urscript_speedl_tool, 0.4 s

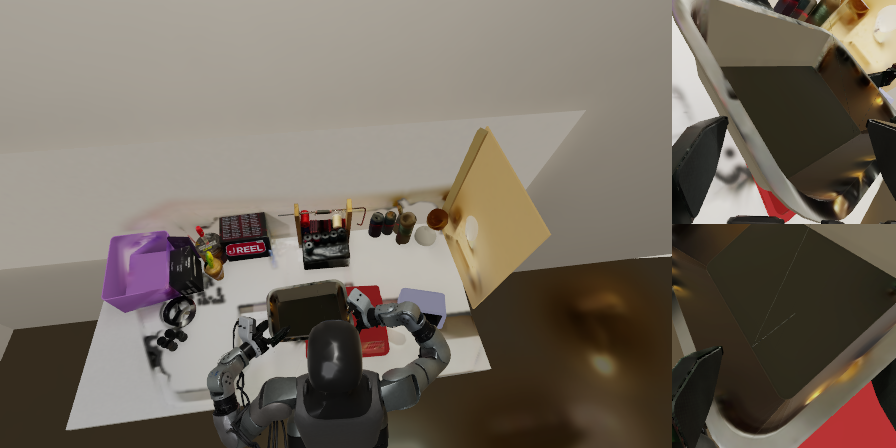R 39 1066 341, -79 60 14, 44 38 82, 82. L -150 1056 314, 65 26 71, 69 -59 -42, 82. Camera 1227, 2 84 54, 100 -2 0

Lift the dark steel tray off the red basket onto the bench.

speedl(in_tool([0.024, -0.021, 0.047, 0.04, -0.03, -0.04]), a=5) # right
rq_move(0) # right
speedl(in_tool([0.011, -0.033, -0.043, 0.06, 0.02, -0.02]), a=5) # left
rq_move(0) # left
